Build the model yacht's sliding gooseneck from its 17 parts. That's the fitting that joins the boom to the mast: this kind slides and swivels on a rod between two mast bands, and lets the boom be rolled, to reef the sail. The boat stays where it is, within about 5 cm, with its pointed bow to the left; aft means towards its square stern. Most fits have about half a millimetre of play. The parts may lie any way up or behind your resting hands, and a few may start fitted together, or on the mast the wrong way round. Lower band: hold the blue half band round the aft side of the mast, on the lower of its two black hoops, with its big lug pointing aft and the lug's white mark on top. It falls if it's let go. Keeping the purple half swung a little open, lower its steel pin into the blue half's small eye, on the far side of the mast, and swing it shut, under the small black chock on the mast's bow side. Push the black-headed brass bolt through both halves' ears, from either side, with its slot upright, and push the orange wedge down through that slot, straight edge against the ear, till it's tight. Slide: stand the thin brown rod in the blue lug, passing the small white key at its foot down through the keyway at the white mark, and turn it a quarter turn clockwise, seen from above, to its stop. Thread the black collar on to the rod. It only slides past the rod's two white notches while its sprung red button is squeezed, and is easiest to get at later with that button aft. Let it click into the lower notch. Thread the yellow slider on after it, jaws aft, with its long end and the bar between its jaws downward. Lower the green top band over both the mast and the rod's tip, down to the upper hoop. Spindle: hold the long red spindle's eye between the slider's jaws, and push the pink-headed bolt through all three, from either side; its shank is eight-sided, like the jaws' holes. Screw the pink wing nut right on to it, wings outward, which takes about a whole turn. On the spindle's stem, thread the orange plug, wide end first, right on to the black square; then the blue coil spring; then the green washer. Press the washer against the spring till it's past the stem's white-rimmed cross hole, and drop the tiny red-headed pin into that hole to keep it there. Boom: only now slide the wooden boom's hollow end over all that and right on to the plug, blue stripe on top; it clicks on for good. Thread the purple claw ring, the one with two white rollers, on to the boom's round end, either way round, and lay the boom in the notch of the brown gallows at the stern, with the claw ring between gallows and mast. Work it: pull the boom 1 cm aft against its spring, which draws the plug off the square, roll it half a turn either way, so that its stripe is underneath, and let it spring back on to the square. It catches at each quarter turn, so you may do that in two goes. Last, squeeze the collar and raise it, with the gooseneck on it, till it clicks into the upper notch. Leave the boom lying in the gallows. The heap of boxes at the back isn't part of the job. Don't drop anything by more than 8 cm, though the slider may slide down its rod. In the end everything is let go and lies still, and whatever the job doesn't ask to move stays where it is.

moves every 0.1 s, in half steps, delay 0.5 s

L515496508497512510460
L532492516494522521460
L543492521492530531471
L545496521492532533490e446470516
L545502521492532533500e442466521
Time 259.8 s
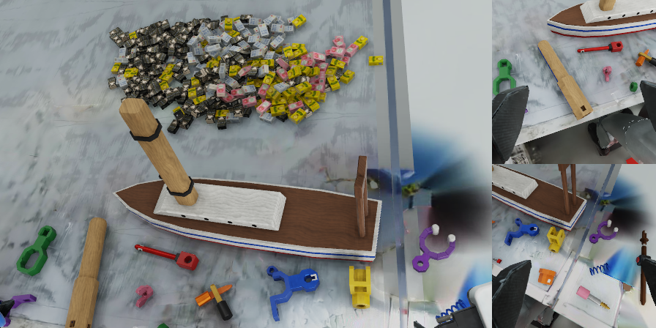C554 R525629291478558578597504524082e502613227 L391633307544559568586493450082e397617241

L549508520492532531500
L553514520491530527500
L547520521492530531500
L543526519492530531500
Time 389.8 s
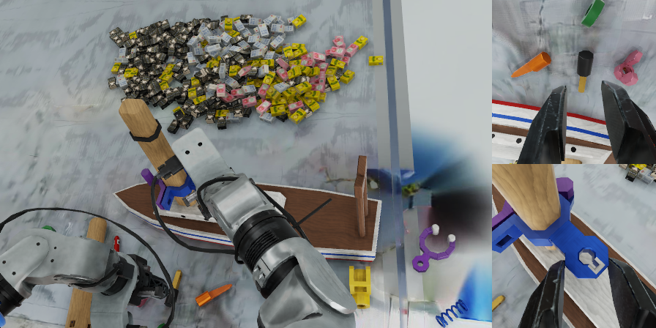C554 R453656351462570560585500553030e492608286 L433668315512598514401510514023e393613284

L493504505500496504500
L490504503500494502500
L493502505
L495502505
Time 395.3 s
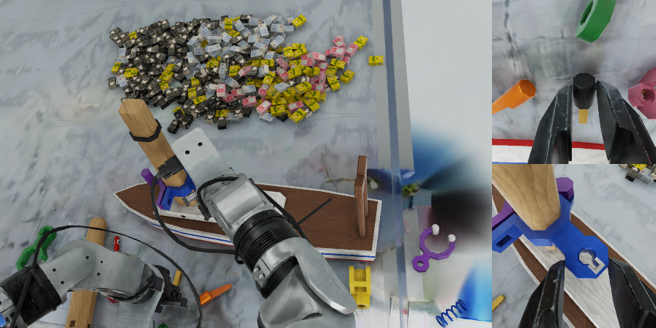C554 R453656351462570560585500553030e492608286 L433681317503598518402499519016e400616286

hold
hold
hold
L502478500500498496490
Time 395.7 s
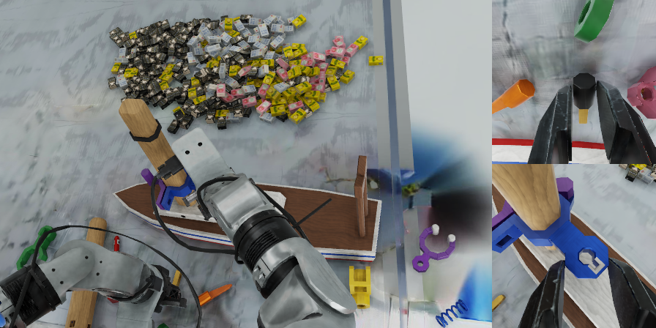C554 R453656351462570560585500553030e492608286 L433681317503598518402499520016e400615286

L502458500
L500458504499484488490
L499468508498472480490
L495478513497460476490
L496478517499458476490
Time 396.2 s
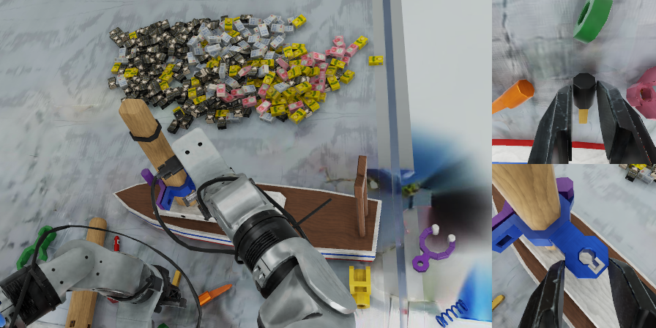C554 R453656351462570560585500553030e492608286 L433681317503598518402499520016e399615286

L496478517499458476490
L492478517499458476490
L492480517497458474490
L492480517497458474490
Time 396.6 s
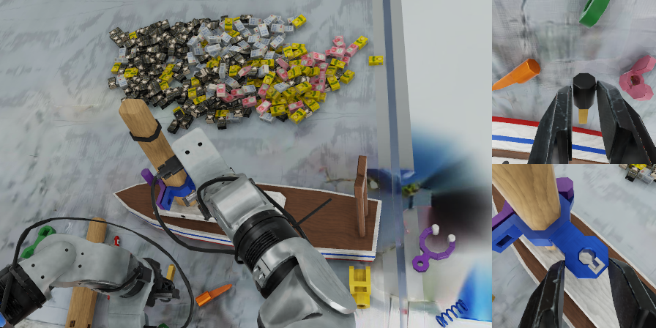C554 R453656351462570560585500553030e492608286 L433675317508598517401506510016e396615284

L492482517497458474490
L492480517497458474490
L490482517495458474490
L490482515495460474490
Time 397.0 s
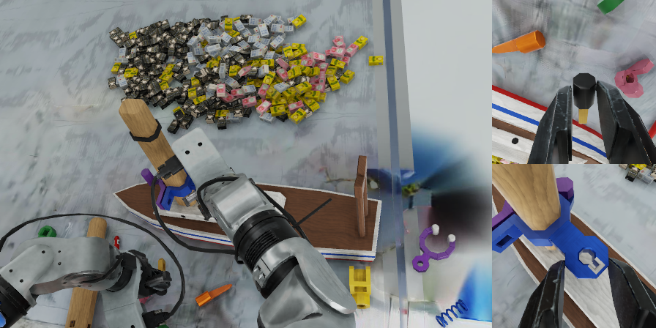C554 R453656351462570560585500553030e492608286 L432672319517597518403519485016e394615280

L490484515495460474490
L491484513493460475490
L494484515493458475490
L491484513493458475490
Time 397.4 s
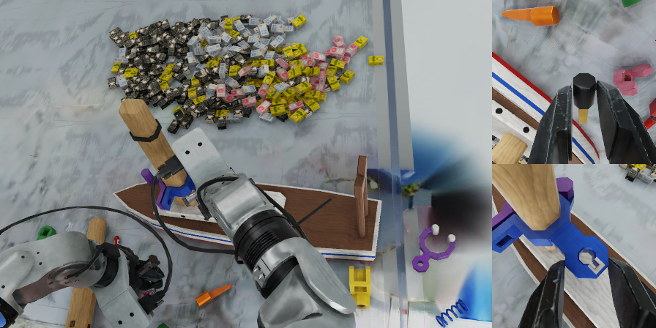C554 R453656351462570560585500553030e492608286 L431670321526595520413532461016e392616277

L489486511493460475490
L489486513491460475490
L489488513491460473490
L489490511491460473490
